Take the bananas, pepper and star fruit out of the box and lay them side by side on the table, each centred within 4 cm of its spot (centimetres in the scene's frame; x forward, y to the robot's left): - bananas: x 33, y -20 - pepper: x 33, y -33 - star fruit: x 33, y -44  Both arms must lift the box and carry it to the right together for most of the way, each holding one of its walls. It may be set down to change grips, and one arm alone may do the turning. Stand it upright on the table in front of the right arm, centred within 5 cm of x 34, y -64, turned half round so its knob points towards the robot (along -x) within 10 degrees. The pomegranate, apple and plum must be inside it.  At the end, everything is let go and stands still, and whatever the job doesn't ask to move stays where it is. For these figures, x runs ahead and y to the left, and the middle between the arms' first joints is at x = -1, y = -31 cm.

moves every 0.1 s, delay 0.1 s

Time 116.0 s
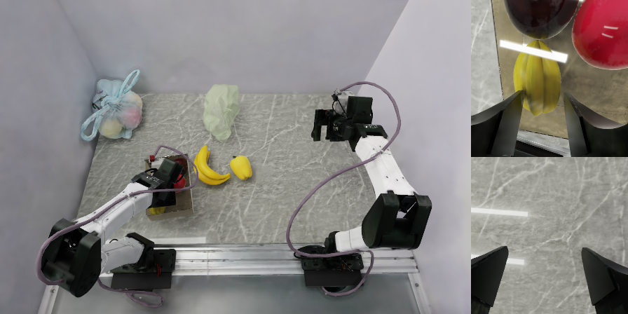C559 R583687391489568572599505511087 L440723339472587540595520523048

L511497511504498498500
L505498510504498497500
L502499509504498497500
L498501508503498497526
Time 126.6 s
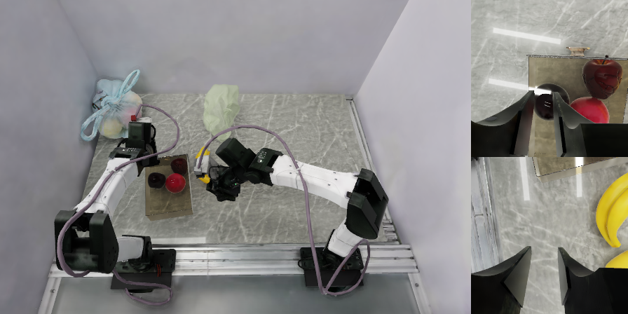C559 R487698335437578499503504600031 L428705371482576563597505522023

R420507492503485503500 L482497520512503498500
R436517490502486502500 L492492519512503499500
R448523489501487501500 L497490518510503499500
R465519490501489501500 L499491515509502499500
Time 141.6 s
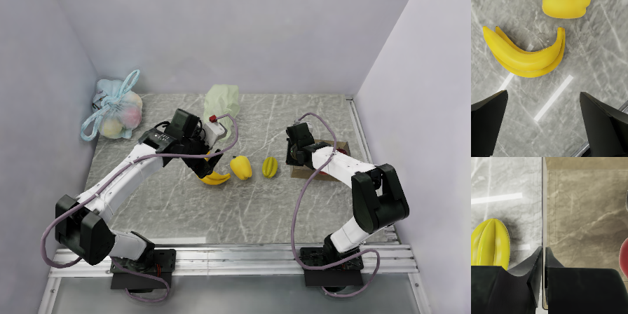C559 R560719385508579560599501485003 L480689359546580539563502422086

R542498538504564494498 L503502496
R550501529502563493498 L502501499
R556502522501562492498
R565502513499562490498
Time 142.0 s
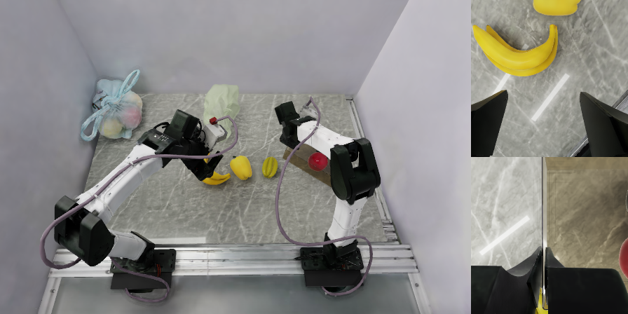C559 R562719402535579550578505438003 L481689357548580536561499421086

R568502505497561489498
R563505494496554488498 L501500502
R558509485494548488498
R548514477493539489498
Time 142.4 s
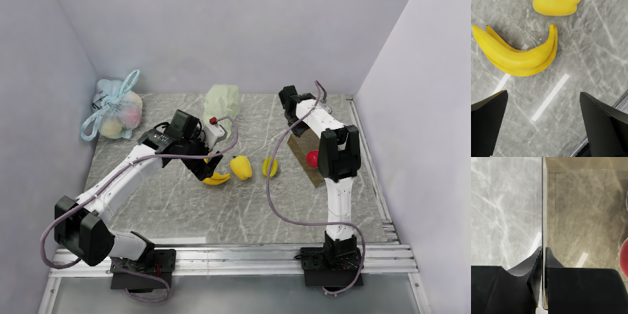C559 R575720414555579527538506408003 L481689357548580536561498421086

R538517476493532491498
R530516476494525491498 L500500502
R524514479496520493498 L500500502
R519510483497515494498 L500500502
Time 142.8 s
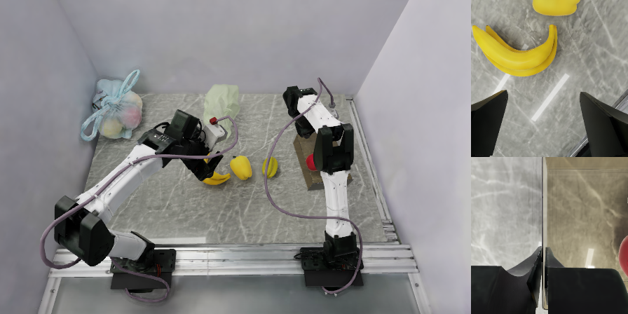C559 R582724412563577509514501401003 L481689357548580535561498421086

R516508485498511495498 L500500502
R514507487498509495526
R513507488498508495526
R513507488497507495523
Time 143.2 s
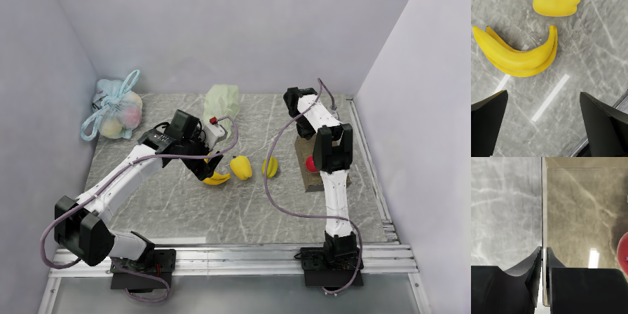C559 R583724411564577506508501400015 L481689357548580536561499421086

R513507487496506495500
R512506488496505495500
R510504490497503495500
R508501493498502496500
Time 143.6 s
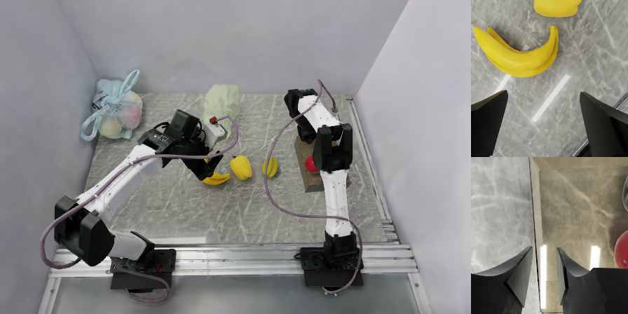C559 R585726410565576502503500400028 L481689358548580536561499421086

R505500495498500496500
R503499498
hold
hold
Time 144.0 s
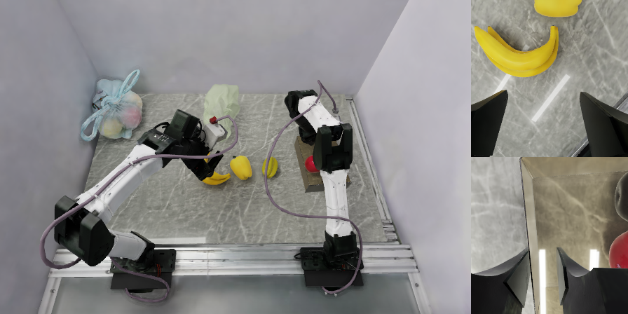C559 R586726408567574500502499400028 L481689358548580536562499421086

hold
R499494499
R499487499
R499470498
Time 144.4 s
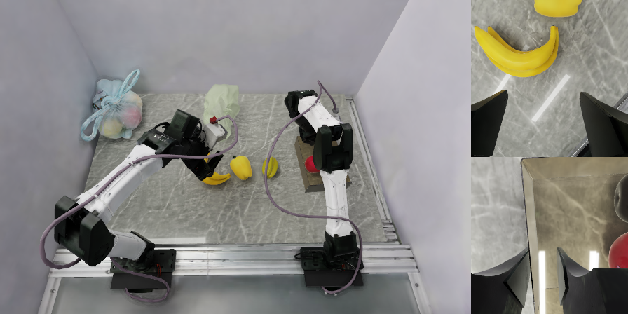C559 R587725408568574500502498400028 L481689358548580536562499421086

R498454498
R498443486501496501500
R497440471500493501500
R496441458499489501500
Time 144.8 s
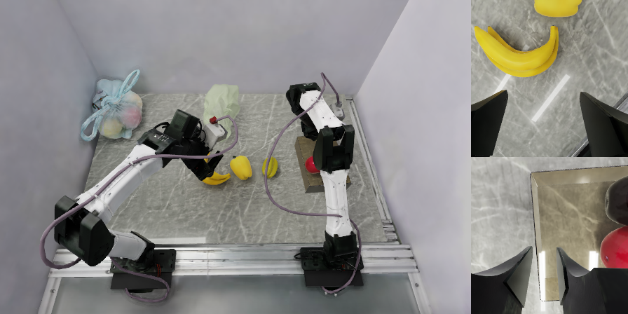C559 R587717406568573499502497400028 L481689358548580536562499421086

R495433459503487502500
R492442472506488502540
R492458483506490502540
R493478496505493502540
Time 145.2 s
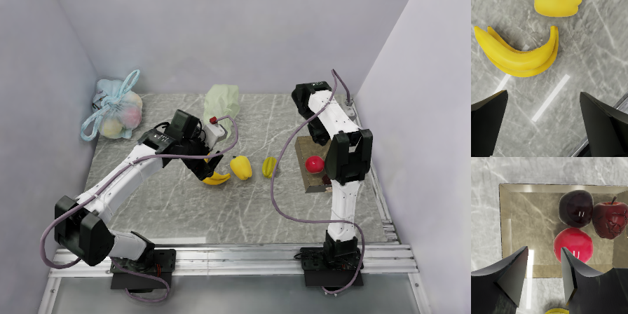C559 R588701393568573503510495401052 L481689358548580536562499421086

R494492500502495502521
R494494504503496502516
R493492506505497502507
R493492506505497502500
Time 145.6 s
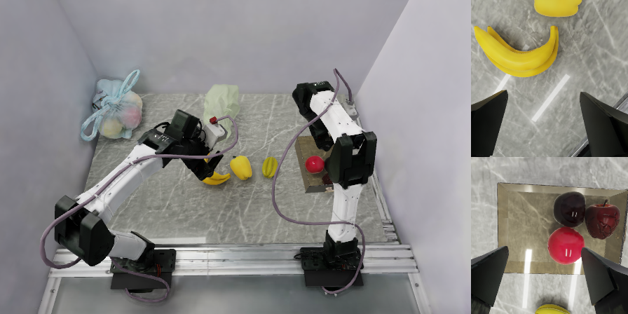C559 R588699391568573504513494401086 L481689358548580536562499421086

R493492506505497502500
R494492505505497502500
R496492503504498502500
R498493501503499502500
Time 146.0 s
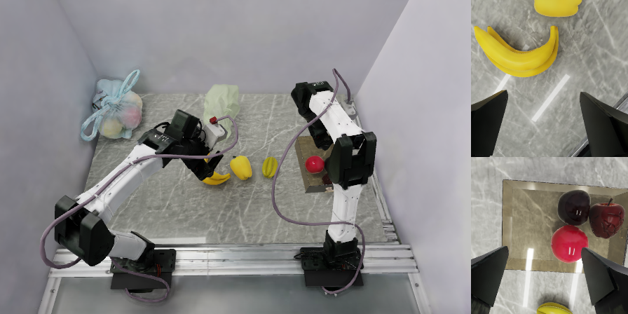C559 R587698392568573508515496401086 L481689358548580536562499421086

R499496501
hold
R499503500
R499503499
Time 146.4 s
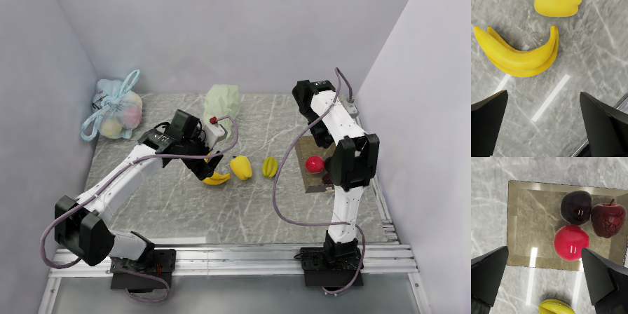C559 R586696393567574510516499401086 L481689358548580536562499421086

R499503499
R499503499
R499502500
R500502500
R500502500
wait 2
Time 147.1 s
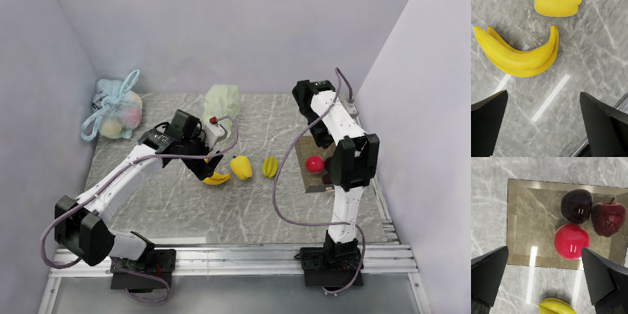C559 R586696393566574510516499401086 L481689358548580536562499421086

hold
hold
hold
hold
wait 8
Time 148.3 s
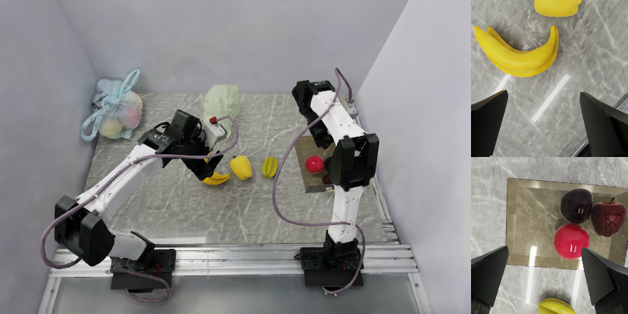C559 R586697393566574510516498401086 L481689358548580536562499421086

done
